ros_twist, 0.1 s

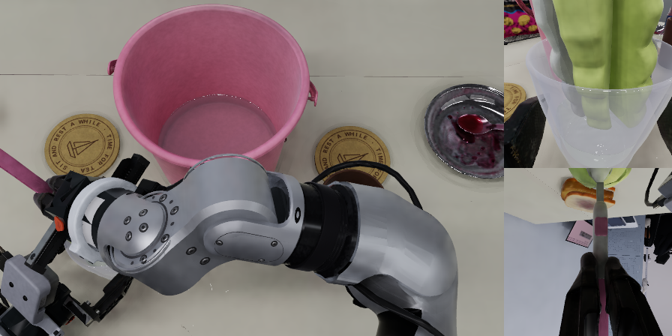R 266 123 232, 42 70 -58, -89 44 -11, 2. L 269 110 76, 79 -60 -9, -60 -80 1, 75. Camera 82 -59 693, 42 2 -91, 4 -100 0

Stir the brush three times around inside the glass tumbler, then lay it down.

right_twist: {linear: {x: -0.001, y: -0.010, z: 0.013}, angular: {x: 0.07, y: 0.00, z: 0.00}}
right_gripper: {position: 0.000}
left_twist: {linear: {x: 0.000, y: 0.000, z: 0.000}, angular: {x: 0.00, y: 0.00, z: 0.00}}
left_gripper: {position: 0.035}
